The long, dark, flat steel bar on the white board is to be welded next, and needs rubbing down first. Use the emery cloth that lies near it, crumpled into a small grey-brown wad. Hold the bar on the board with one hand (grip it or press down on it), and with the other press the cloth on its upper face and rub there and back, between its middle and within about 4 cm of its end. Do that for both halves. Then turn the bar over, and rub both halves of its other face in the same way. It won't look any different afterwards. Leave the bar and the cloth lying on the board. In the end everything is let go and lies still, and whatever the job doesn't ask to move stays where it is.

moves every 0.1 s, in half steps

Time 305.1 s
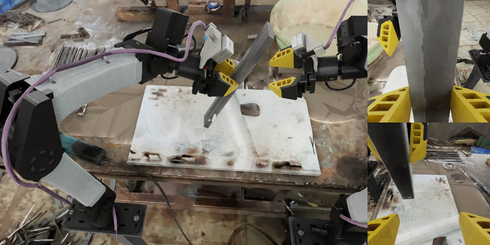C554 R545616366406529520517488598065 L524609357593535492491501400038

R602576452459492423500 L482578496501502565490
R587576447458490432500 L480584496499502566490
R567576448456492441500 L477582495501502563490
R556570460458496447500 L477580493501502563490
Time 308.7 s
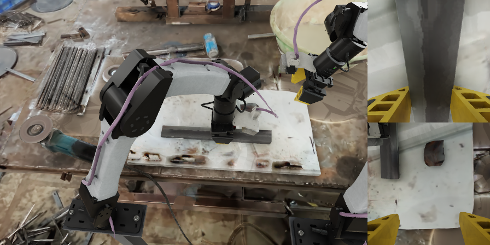C554 R569641374460591505512500599065 L519670357502600501489501401038

L491500492
L494498496
hold
hold
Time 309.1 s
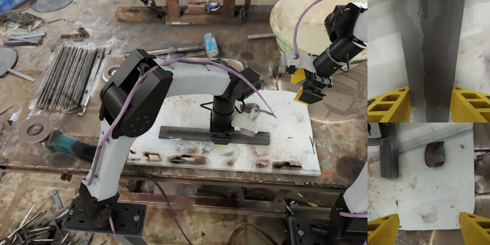C554 R569641373459591505512500599065 L518670356500600499489499401038

hold
hold
L503498501
L503498503
L505498502
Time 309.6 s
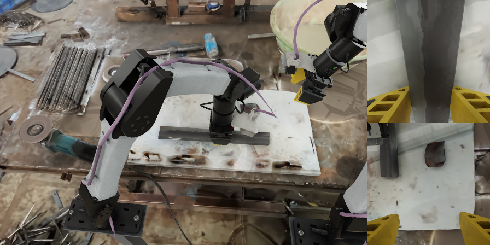C554 R569641373459591505512500599065 L517670356500600499489499401038

L505498502
L505498502
R501500502500500500509 L503494503501500497531
R500500500500500500509 L503490503501500497531
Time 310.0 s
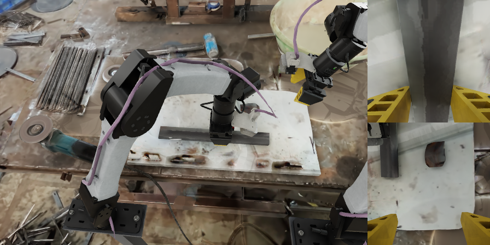C554 R569641373459591505512500599071 L517669356500600499489499401053

R491506503499500498505 L499468503501500489527
R481512506 L494448500499500479500
R466524512501500496500 L466436501497500467500
R453536518 L444430502496500457500
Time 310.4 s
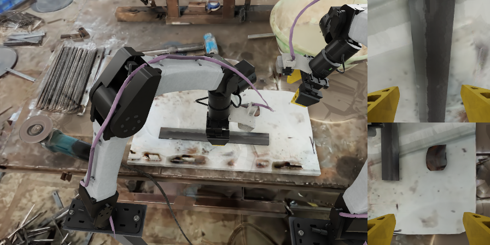C554 R565642373459591504510500600074 L514663357506600499490500401067

R462532519500504494500 L453450504495502461500
R468536524499506492500 L455476505497506461500
R471536527501508491500 L454498503496508459500
R469538526501508491500 L444506496495508460500
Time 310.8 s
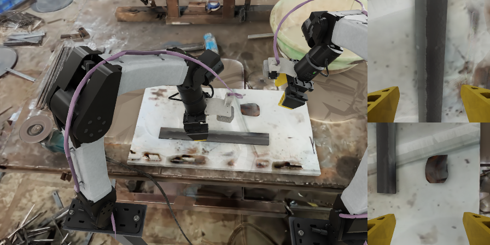C554 R558647375459591503509501600074 L502660358520598496492498400067

R462542526501506489500 L439496506498506456500
R461542528501506489500 L444488511502508451500
R463542528502508489500 L449488507503512453500
R467538528503508490500 L451490504503512453500
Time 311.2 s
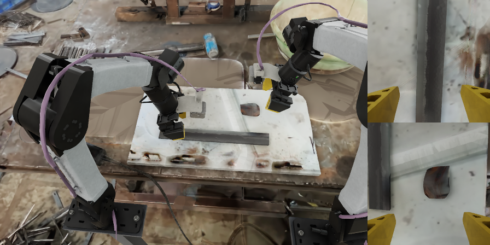C554 R551652377462592501509502600074 L488659360536593494494496400067

R475532526503508490500 L460492501504514456500
R479528524503508490500 L465494497503512461500
R482524523503506490500 L475492496505512465500
R486518522504506492500 L485490494504512469500
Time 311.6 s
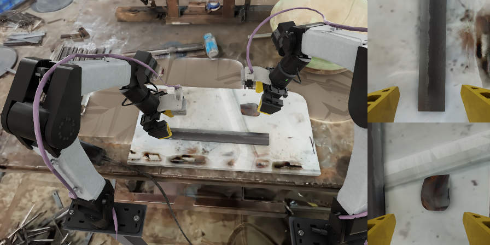C554 R547656378463593501509503600074 L479660362548588493493497400067

R491514522504506492500 L491490492505510471500
R493512523504506494500 L493490492504510475500
R493510523506506494500 L494494487503508478500
R493508523506504494500 L493494486501506478500
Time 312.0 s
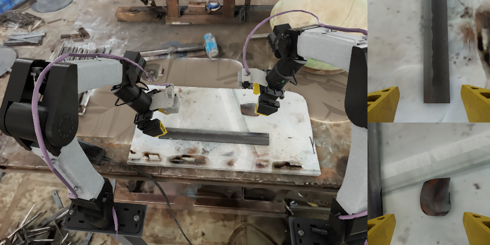C554 R545658378464593501510503599074 L477659363553584494490500400067

R493506522506504494500 L492498484499504479500
R493506522504504494500 L492498482498504482500
R493506522506504494500 L494498483496504482500
R495504523507504496500 L502498480497504484500
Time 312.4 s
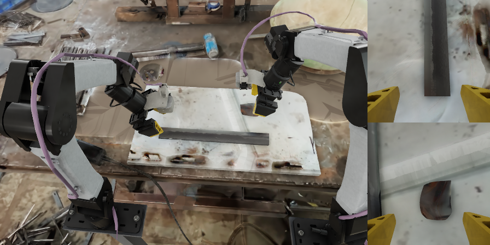C554 R544659378465594500510503599074 L474658364557582495489501401067

R497500522507504496500 L506500481495504487500
R501500521507504496500 L508502480496504489500
R500500519505504496500 L509502482496502489500
R500500519505504496500 L507502483496502489500
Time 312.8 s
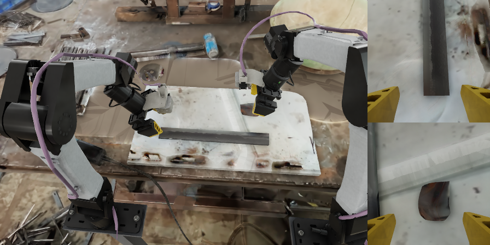C554 R544659379465594501511502599074 L474658363558581494488501401067

R500500517505504496500 L507502483496500489500
R500498513505502496500 L506502487497500491500
R501498508 L504498494500500494500
R499498504 L504496501
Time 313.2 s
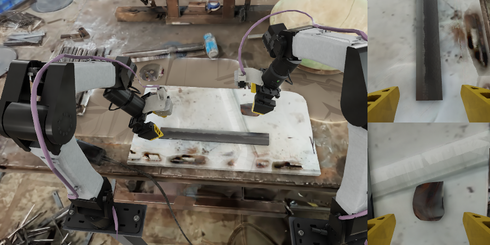C554 R544659381467594504512500599074 L475659361561579492488499401067

L501496504
L499498504
L499498504
hold
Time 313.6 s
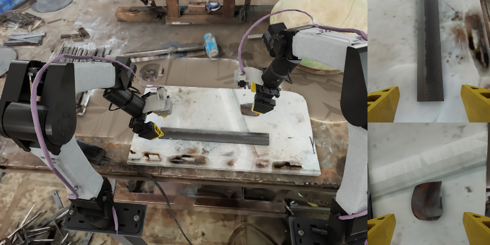C554 R544659381467594504512500599074 L475659361562578492488500401067

hold
hold
hold
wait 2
R499518496 L499518498
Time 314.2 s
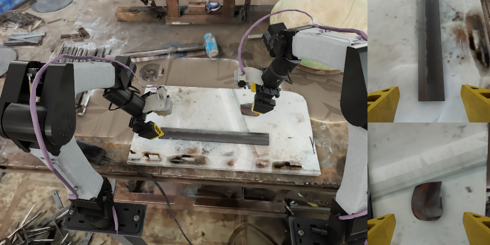C554 R544659381467594504512500599074 L475658361562578493488500401067

R497530497 L502530499
R496540495 L502538499
R497538491 L501530504
R499534490 L501532504
